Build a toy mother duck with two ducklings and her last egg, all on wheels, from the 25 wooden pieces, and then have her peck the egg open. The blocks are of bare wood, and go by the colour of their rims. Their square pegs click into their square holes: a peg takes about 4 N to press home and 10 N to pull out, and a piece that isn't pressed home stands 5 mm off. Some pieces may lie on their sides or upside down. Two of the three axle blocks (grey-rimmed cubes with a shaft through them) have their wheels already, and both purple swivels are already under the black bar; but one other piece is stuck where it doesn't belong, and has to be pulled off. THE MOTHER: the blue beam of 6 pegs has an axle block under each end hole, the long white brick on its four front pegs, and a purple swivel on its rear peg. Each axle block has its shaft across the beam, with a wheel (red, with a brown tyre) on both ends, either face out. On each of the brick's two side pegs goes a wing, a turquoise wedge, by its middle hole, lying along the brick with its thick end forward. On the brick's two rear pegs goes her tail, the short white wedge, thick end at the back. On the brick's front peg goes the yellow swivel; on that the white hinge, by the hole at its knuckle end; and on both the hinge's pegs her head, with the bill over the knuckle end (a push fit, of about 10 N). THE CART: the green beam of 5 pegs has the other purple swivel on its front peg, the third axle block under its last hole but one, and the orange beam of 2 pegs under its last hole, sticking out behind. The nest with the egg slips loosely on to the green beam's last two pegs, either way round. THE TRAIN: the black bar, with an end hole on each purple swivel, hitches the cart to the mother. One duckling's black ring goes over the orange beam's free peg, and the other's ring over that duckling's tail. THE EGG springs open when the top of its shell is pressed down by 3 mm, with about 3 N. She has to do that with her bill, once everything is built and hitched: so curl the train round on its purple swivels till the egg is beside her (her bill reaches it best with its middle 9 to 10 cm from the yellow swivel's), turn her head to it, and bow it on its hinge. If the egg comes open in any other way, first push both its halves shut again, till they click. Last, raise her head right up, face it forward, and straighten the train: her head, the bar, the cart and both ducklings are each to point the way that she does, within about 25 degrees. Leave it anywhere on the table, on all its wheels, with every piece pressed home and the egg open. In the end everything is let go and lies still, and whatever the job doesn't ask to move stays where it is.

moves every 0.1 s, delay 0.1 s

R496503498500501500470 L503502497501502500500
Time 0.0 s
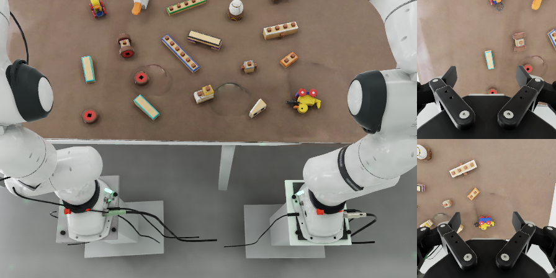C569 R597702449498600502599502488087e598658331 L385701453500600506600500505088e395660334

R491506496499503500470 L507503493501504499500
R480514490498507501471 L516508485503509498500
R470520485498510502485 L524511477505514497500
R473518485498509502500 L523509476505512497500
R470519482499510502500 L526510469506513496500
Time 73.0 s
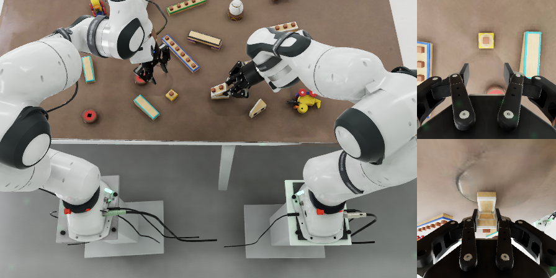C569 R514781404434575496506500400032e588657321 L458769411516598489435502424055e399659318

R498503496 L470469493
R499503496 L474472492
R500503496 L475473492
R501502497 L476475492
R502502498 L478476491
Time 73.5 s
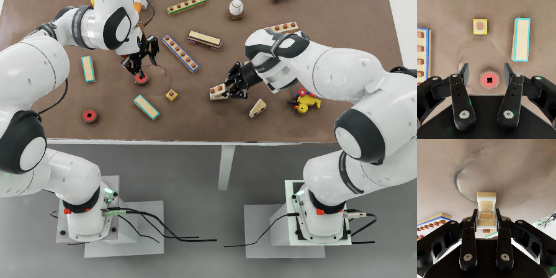C569 R513781403434575496507501400032e588657321 L451762413516598489435502424055e397659315

R502502498 L481478490
R502502498 L482479490
R502502498 L483480489
R502501498 L483480489
R502501498 L483480489
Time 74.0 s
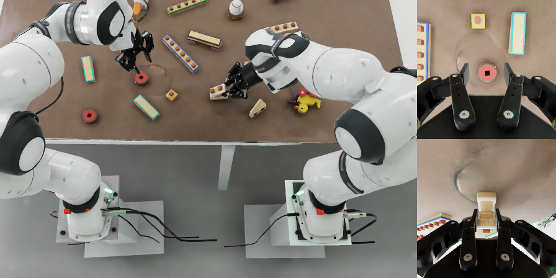C569 R513781403434575497507502400032e588657321 L447759414516598489435502424055e396659314

R502501498 L485482488
R502501498 L487484488
R502501498 L489485487
R501501498 L490486487
R501501498 L490486487
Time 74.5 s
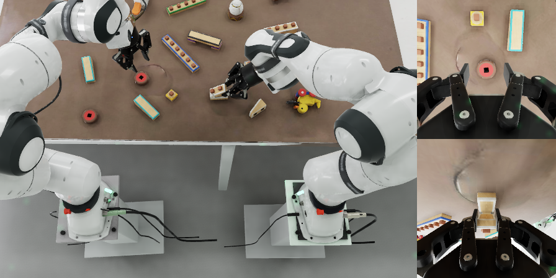C569 R514781403434575497507502400032e588657321 L445758415516598489435502424055e395659313

L490486487
L491486489
L494489492
L497494494
L500500496
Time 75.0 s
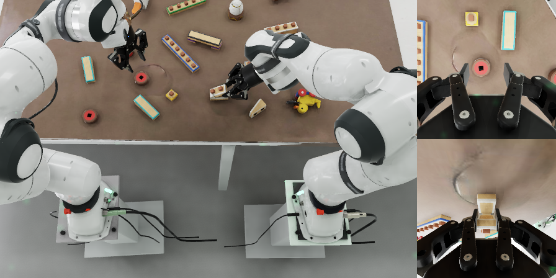C569 R514782403434575497507501400032e588657321 L443754412515598489435501424055e395659309

L501504498
L501505500
L501504502
L501502504
L502501505
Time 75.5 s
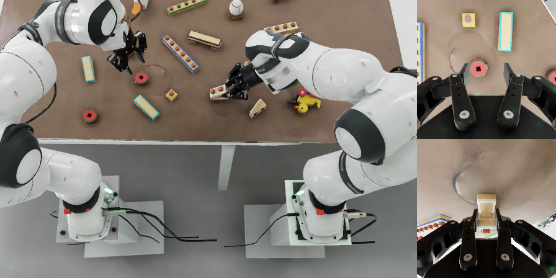C569 R514782403434575496507501400032e588657321 L442754410514598489434501425055e395660307

L502501505
L502501504
R500498501 L502501503
R500498501 L502501502
R500498501 L502501502
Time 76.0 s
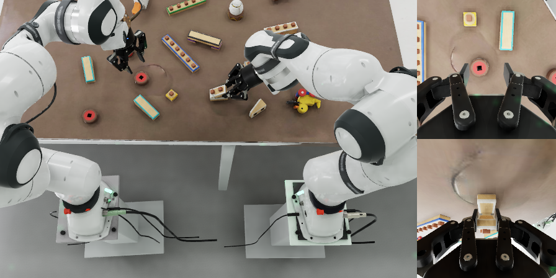C569 R514782402434575496507501400032e588657321 L443754411515598490434502425055e395660307

R500498501 L502502502
R500498501 L502502501
R500498501 L502502501
R500498501 L501501501
R500498501
R500498501
R501498501
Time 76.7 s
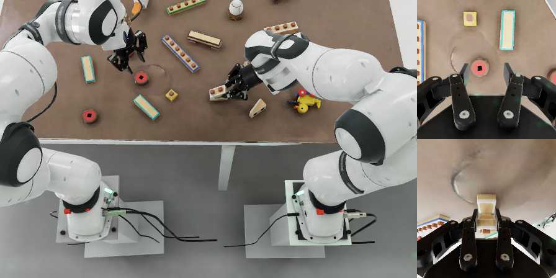C569 R514782402434575496507501400032e588657321 L443755411515598489434502424055e395659308

R501498501 L501498501
L501498501
L501499501
R501500501499500500524
R500500501499500500524
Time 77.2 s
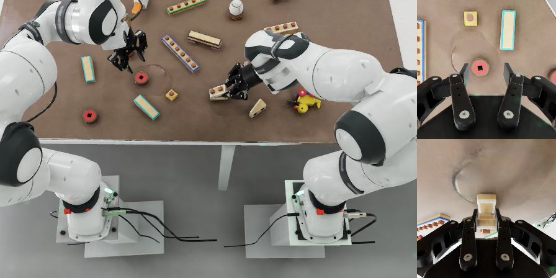C569 R514781402434575497507502400032e588657321 L443754412515598490434502424055e395659308

R500497501499500500524
R500493501499500500519
R500486500499500499507
R500479500499501497500
R499475501500501494500
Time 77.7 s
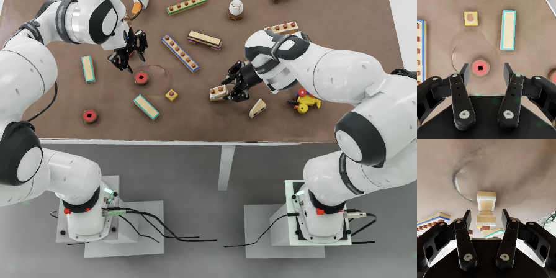C569 R514780402435576496508502400056e588657319 L443754412515598489434502424055e395659308

R497474501500501490500
R494478500501500486500
R491483499501500483500
R490487500501500481500
R490490502502501480500
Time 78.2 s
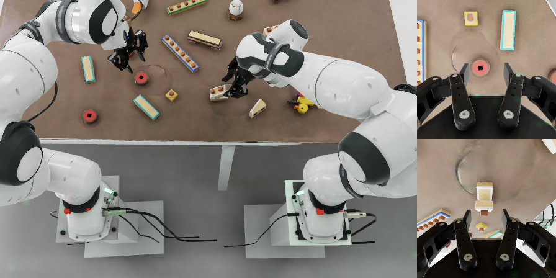C569 R514773401449586497508501400056e588657311 L443754412515598489434502424055e395659308

R491491505502501480500
R491491506502501481500
R491491506502501483500
R491491505501501484500
R492492505500500488500
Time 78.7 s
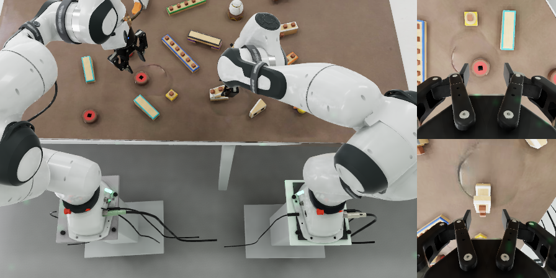C569 R513771400473596500507502400056e586658308 L443754412515598489434502425055e395659308

R491493505499500492500
R492495506499500496460
R492497507499500499460
R492498506498499500460
R492499505498499501460
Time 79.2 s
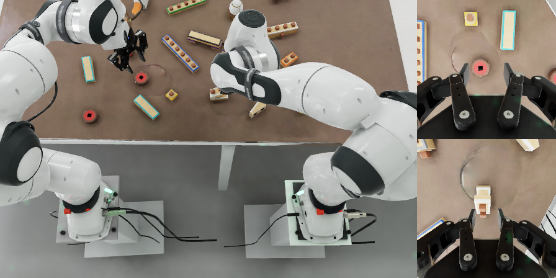C569 R513769400483599501506502400034e584658307 L443754412515598489434502425055e395659308

R491499505498499501473
R491499505498499501485
R492501504
R494502503
R497502501
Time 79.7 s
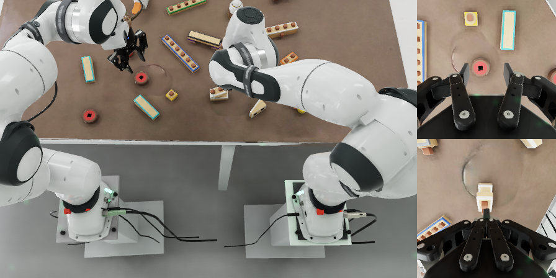C569 R511769401483599500507501400000e584658309 L443754412515598489434502425055e395659308

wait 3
R501499499
R501499499
R501502499
R501506499
R503512499
R504518500
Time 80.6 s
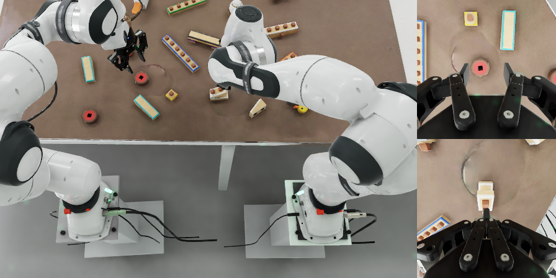C569 R510769402482598498507500400000e584658312 L443754412515598489434502425055e395659308

R508521501
R510523503
R511522503
R511521503
R509517503
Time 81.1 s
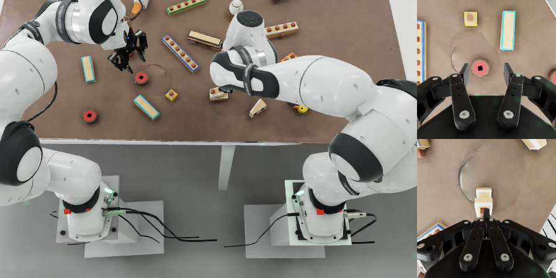C569 R512774401483599498506499400000e584658313 L443754412515598489434502425055e395659308

R507517502
R506517501
R506518500501498500500
R505516500
R505516499
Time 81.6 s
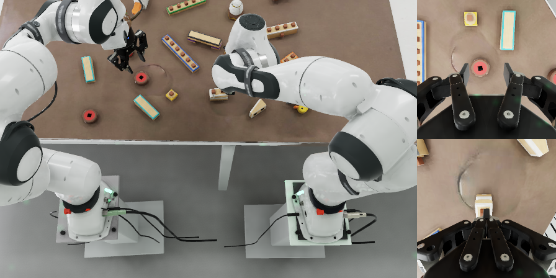C569 R515777401484599498506499400000e584658314 L443754412515598489434502425055e395659308

R504516498
R504514498
R503512499
R502511499
R502511499
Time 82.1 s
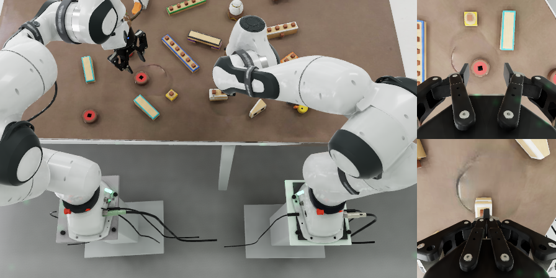C569 R515779401484599498506499400000e584658315 L443754412515598489434502425055e395659308

R502511499
R502511499
R502510499
R502510499
R502510499
R502510499
R501505499500499500500 L495498501500499500500
R500499500 L490496503500497500500
L477492507500493500500
L465489510500489500500
L468490508501490501500
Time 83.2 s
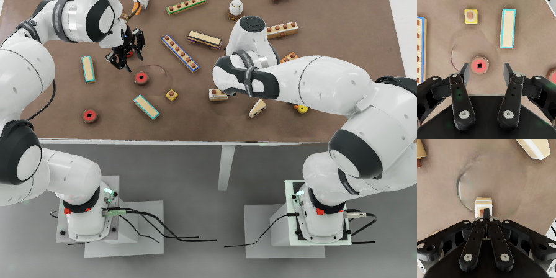C569 R515779401484599498506499400000e584658315 L440754413516598489437502423055e394659308

R500496499 L463488509501489501500
R500493499 L459486508501488502500
R500491499 L456485508501487502500
R500483499 L451483509501486503500
R501475500 L448483510502486504500
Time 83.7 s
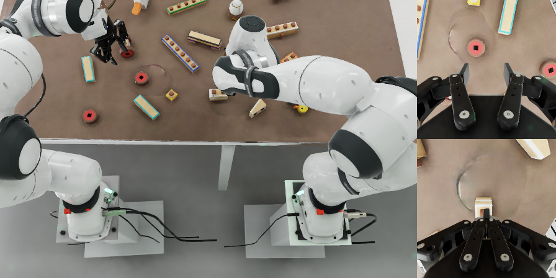C569 R515778401484599498506499400000e584658315 L428750418520598490448502414055e394659308

R502470500 L449484509502486504500
R505467503501498500540 L449484509501486505500
R507466504502496499540 L448484509501486505500
R508468505503495499540 L449485509501486505500
R511474511505489499540 L449485510500486505500
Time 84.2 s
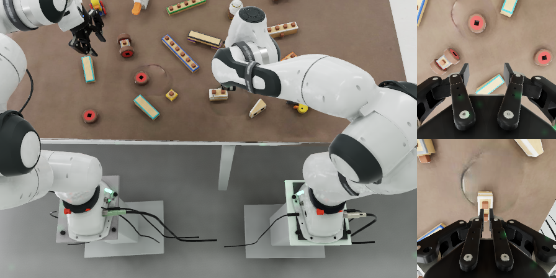C569 R514771402484599497508498400017e584658312 L412744423522597495464503407055e393660308

R514479517506484499534 L448485510500485505500
R513485514505486499523 L460490507500489505500
R514489518505483498511 L468493506499492505500
R514492522506480498500 L474496505499494505500
R515494528507476498500 L480499504499496505500
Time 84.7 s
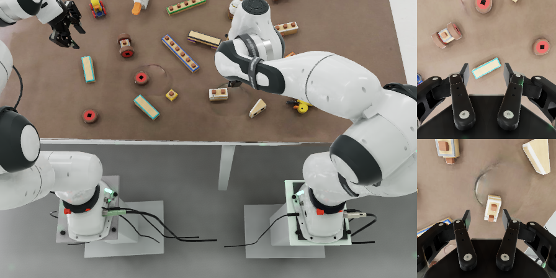C569 R518766408487599502524505403057e585658312 L399739426523597499478504403055e393660308

R515496533507474498500 L484501504499497505500
R514498536507473499500 L487503503498498505500
R512500538507473499500 L489503502498499505500
R511501538508473499500 L489503502498499505500
R510501538508472499500 L489503503499499505500
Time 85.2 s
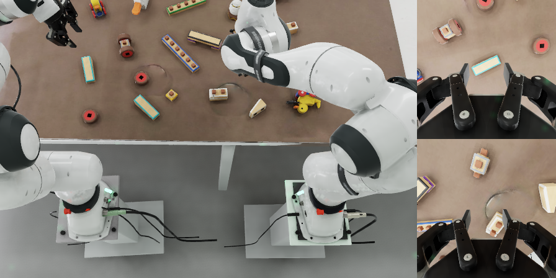C569 R525765418490599507554511417057e585658315 L397738426522597499480504402055e393660308

R510501537507472499500 L492503503499499504500
R511500537507472498500 L495502502
R512500538506473497500 L498501501
R512500538505473495500
R511500538504473494500
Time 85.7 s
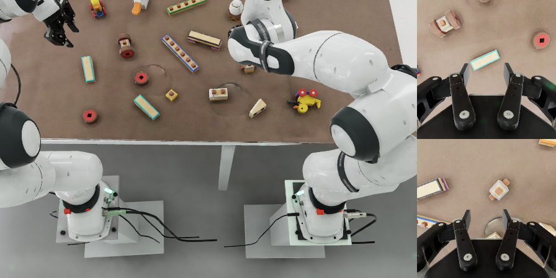C569 R531766429491599513580514441057e587658323 L394739427519598498481502402055e393659309

R510501539504473494500
R509501537503475494500
R509501533503477495500
R507501528502481496500
R504500520501487498500
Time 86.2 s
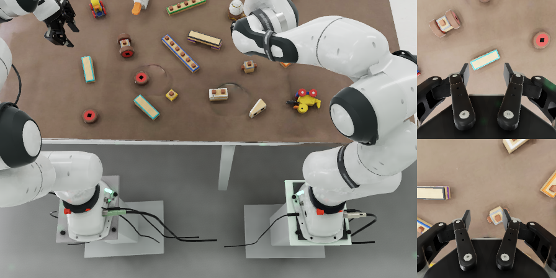C569 R536766441496599516595508469057e588659332 L395739427518598498481502402055e393659309

R503500517501489498500
R503499515501490498500
R504499514501490498500
R504500514501491498500
R505500514501491498500
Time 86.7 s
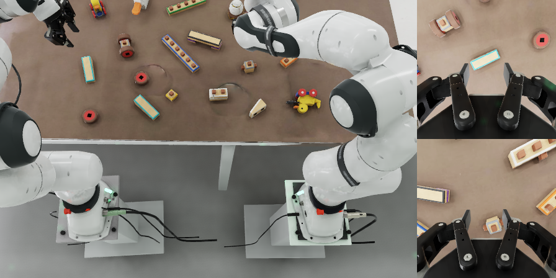C569 R537767445498599517598505482057e589659336 L395739427518598498481502402055e393659309

R504500514501491498500
R504500513501492499500
R502500510500494499500
R501500508500496500500
R500500506
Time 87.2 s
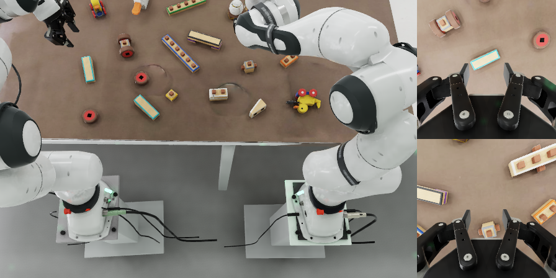C569 R539767448499598518599503490057e589660337 L395739427518598498481502402055e393659309

R500500505
R500500505
R500500505
R500500505
R500500503
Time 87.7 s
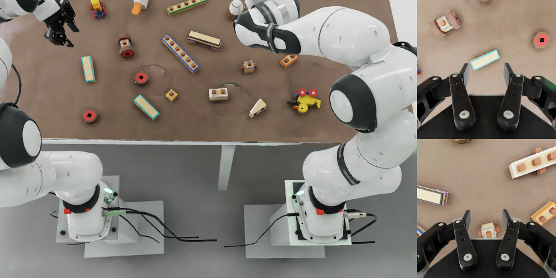C569 R539767449499598518600503491057e589660338 L395739427518598498481502402055e393659309

hold
hold
hold
hold
hold
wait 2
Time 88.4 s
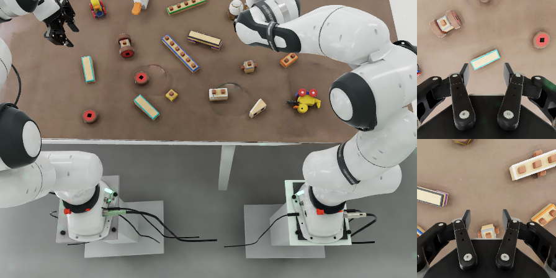C569 R539767450498598518600503492057e589660339 L395739427518598498481502402055e393659309

hold
hold
R505500509501493498500
R510500519503485495500
R513501527503479493500
R514503533502476492500
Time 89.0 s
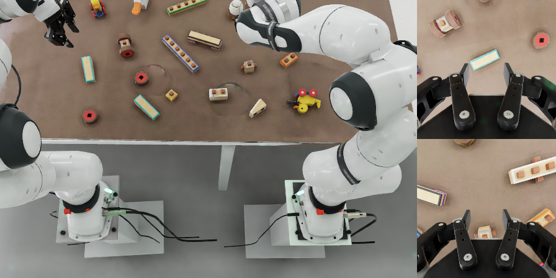C569 R541766452500598519600500501057e590660340 L395739427518598498481502402055e393659309

R513505536500475492500
R512505537499474491500
R513505536497474491500
R513504536496474490500
R514503536496475490500
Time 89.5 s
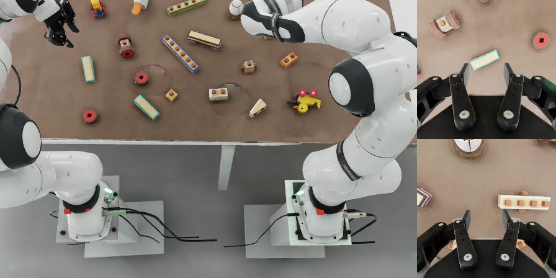C569 R547767463505598520594489533057e591663348 L395739427518598498481502402055e393659309

R514503536496475490500
R514503536496475491500
R514503535496474491500
R514503536496474491500
R514503536496474490500
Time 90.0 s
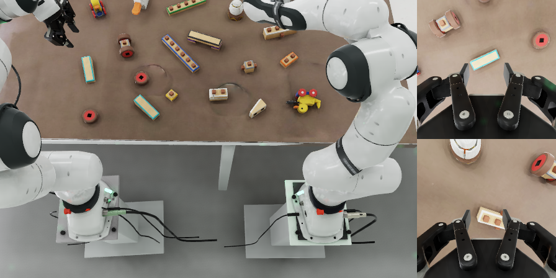C569 R552767475511598519576480562057e592668358 L395739427518598498481502402055e393659309

R514503535495475491500
R513503535494475491500
R513503536493475492500
R513503536492475493500
R513503537491475494500
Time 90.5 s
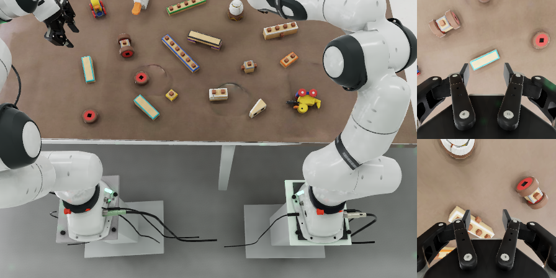C569 R559768487517597518549476584057e593675368 L395739427518598498481502402055e393659309

R512503537491474494500
R511503537491474495500
R510504537490475495500
R509503536490475495500
R509503537490475495500
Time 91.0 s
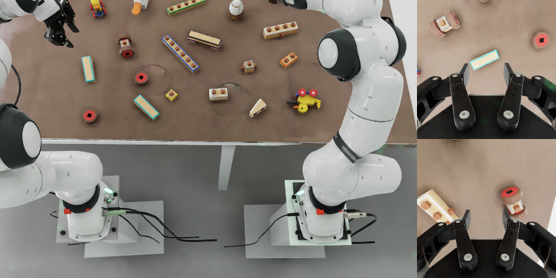C569 R565768498520597512517484597057e594685378 L395739427518598498481502402055e393659309

R508504536491476495500
R507505533492479496500
R506505529493483497500
R505506523495487498500
R504506519496490498500
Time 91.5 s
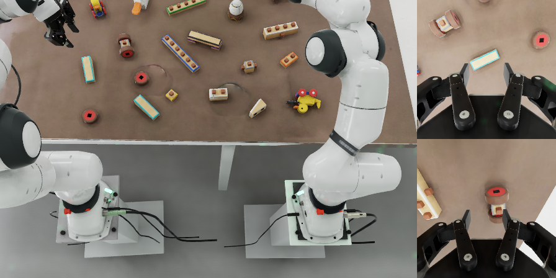C569 R569769508523597508489495599057e590700388 L395739427518598498481502402055e393659309

R504506515497492498500
R504505513498493499500
R503504511498494499500
R503505508499496499500
R504506507499497499500
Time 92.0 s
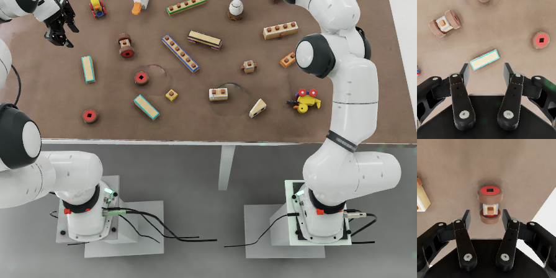C569 R571771513525597507479498598057e587710392 L395739427518598498481502402055e393659309

R503506505
R503504503
R502502502
R501500501
hold
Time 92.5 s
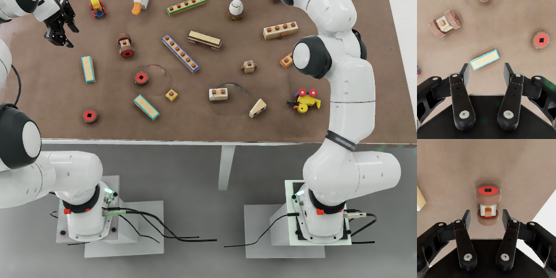C569 R571773514525597507478499597057e586713393 L395739427518598498481502402055e393659309

hold
hold
hold
hold
hold
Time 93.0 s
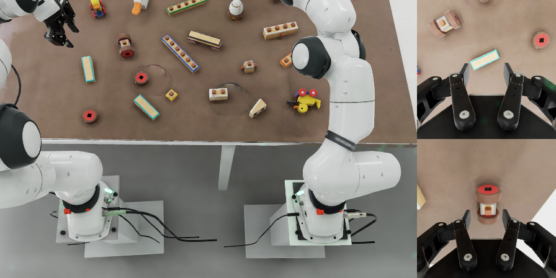C569 R572773514526596507477499597057e585714393 L395739427518598498481502402055e393659309

hold
R501503500501499501500
R502507500
R504515501503499502500
R506521501503499502500
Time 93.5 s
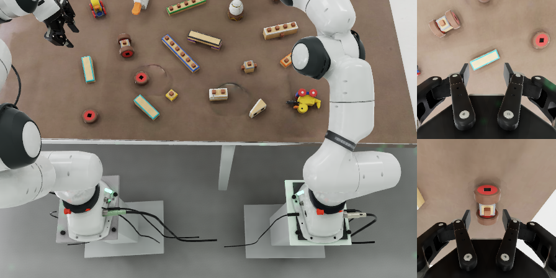C569 R572774515525596507477499597057e586714394 L395739427518598498481502402055e393659309

R507520498503500501500
R508517495
R506512493
R504508493
R504507493
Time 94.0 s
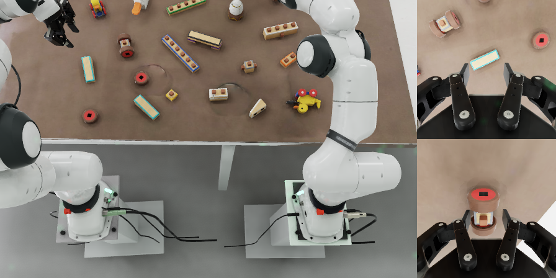C569 R574782517524597510475497597057e589714394 L395739427518598498481502402055e393659309

R504506494
R505504494
R505504495
R505505495
R505505495
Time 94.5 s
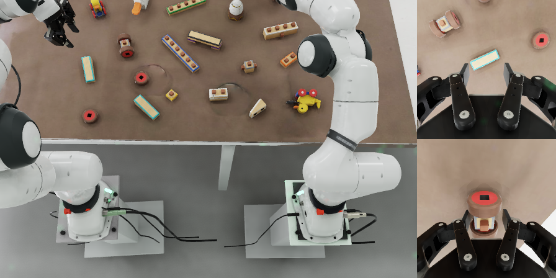C569 R574785516524597509474497597057e590714394 L395739427518598498481502402055e393659309

R505504495
R504502495
R504500496
R504499496
R504499496
